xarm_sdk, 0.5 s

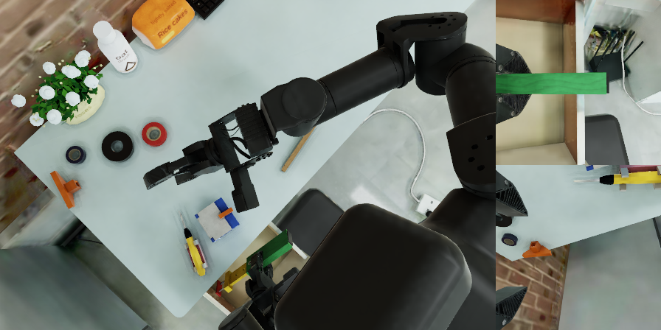R 401 78 198, 36 74 -56, 24 51 83, 85. L 115 53 -152, 36 -41 -84, -92 0 -39, 20. Camera 199 22 998, 11 -12 -99, -73 -69 0
right.set_servo_cartesian([400.7, 78.3, 198.5, 124.2, 0.4, 154.3])
right.set_gripper_position(670)
left.set_servo_cartesian([115.0, 52.8, -151.8, -154.8, -22.2, -100.0])
left.set_gripper_position(158)

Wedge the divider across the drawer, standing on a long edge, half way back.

right.set_servo_cartesian([400.6, 78.3, 198.7, 124.2, 0.4, 154.3])
right.set_gripper_position(675)
left.set_servo_cartesian([119.0, 52.1, -164.8, -154.3, -22.3, -99.7])
left.set_gripper_position(0)
